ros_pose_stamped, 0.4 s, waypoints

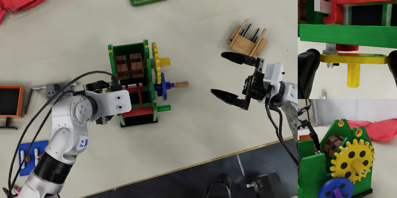R 316 -174 207, 55 83 11, 83 -55 -1, 80. L 357 72 104, 29 -40 -87, -93 11 -36, 55. Camera 149 32 835, 24 -7 -97, -27 -96 0
right_pose: {position: {x: 0.3165, y: -0.1744, z: 0.2071}, orientation: {x: -0.591, y: -0.311, z: -0.653, w: 0.357}}
right_gripper: {position: 0.0804}
left_pose: {position: {x: 0.3570, y: 0.0725, z: 0.1043}, orientation: {x: 0.615, y: -0.745, z: 0.256, w: 0.018}}
left_gripper: {position: 0.0546}

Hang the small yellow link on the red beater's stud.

right_gripper: {position: 0.0812}
left_pose: {position: {x: 0.3562, y: 0.0720, z: 0.0993}, orientation: {x: 0.584, y: -0.742, z: 0.326, w: -0.048}}
left_gripper: {position: 0.0144}
